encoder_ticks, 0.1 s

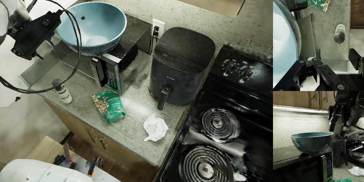R joints 15 -41 20 -137 10 115 -51, 331 261 431, 28 10 -95, -95 16 -26, 55. Camera 62 -237 900, 48 25 -84, 46 -89 0
2214,1577,2280,486,2164,3355,1469,55

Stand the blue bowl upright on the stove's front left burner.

2152,1681,2325,602,2088,3311,1505,52
